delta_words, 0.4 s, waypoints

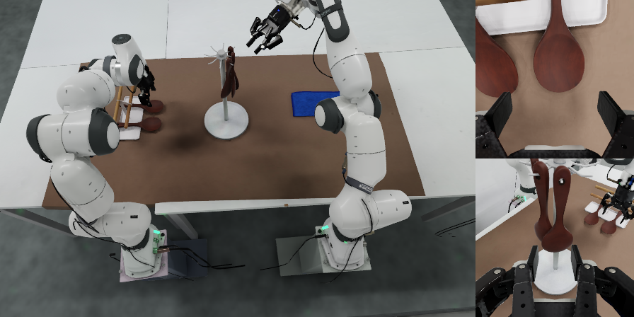R 40 789 833, -70 46 -55, -63 -2 78, 42. L -418 1070 822, 3 100 0, 8 0 100, 88. Camera 1156, -2 90 43, 100 2 0

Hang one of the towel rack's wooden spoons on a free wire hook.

R right 0 tipaway 0 close 1 L left 7 down 35 away 8 ccw 2 tipleft 2
